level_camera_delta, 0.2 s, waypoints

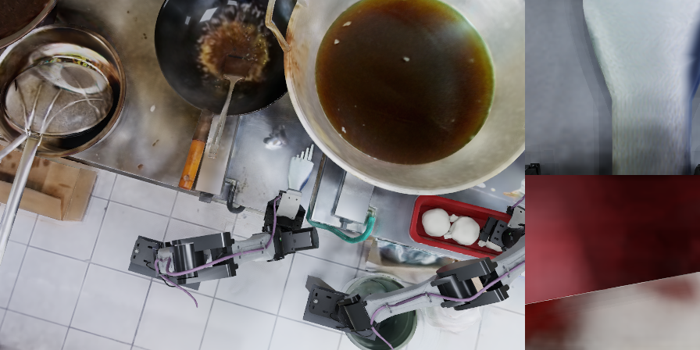R 663 1357 -13, -1 100 -1, 89 0 -46, 81. L 69 1370 91, 15 72 67, 97 1 -23, 56. Camera 1384, 0 99 12, 100 0 0

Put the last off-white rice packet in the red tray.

R499497500500500500499 L500500500500500500501
